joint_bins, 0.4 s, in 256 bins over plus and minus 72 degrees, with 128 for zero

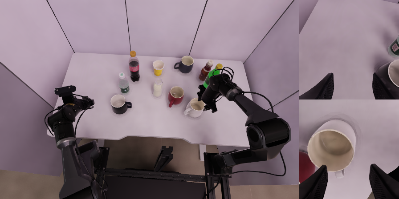R joints 16 90 -59 -1 64 85, 264 -223 152, 2 0 -100, -93 -37 -2, 51. L joints 28 40 -32 -18 45 18, 210 359 230, 68 11 -73, 24 -97 7, 49. Camera -125 46 925, 46 0 -89, 5 -100 2

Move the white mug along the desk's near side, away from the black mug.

128 128 128 128 128 128 129 133 127 128 122 129 139 128
